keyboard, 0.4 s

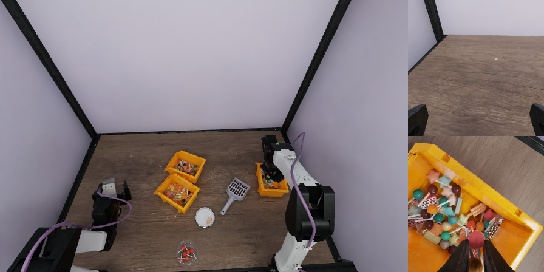R 336 765 438, 38 92 11, 51 -12 -85, 12. L -383 775 395, -26 23 94, 97 5 25, 87. Camera 873, 1 75 66, 100 -1 0

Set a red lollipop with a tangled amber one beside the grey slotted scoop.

R> d1 f1 x3
